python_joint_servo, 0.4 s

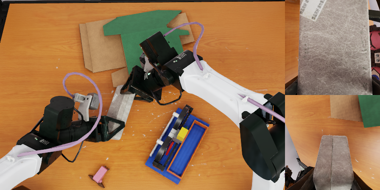R joints 37 113 86 -36 -33 55, 318 49 108, -2 66 -75, -18 -74 -65, 36. L joints -25 70 22 7 35 -36, 231 89 82, 32 -78 -53, -25 -61 75, 65. Camera -7 -6 850, 40 2 -92, 0 -100 -2
right.servo_j([0.637, 1.977, 1.497, -0.624, -0.575, 0.952])
right.gripper.move(0.036)
left.servo_j([-0.432, 1.218, 0.386, 0.129, 0.618, -0.629])
left.gripper.move(0.065)

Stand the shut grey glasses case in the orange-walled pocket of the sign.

right.servo_j([0.634, 1.983, 1.506, -0.638, -0.578, 0.950])
right.gripper.move(0.000)
left.gripper.move(0.090)
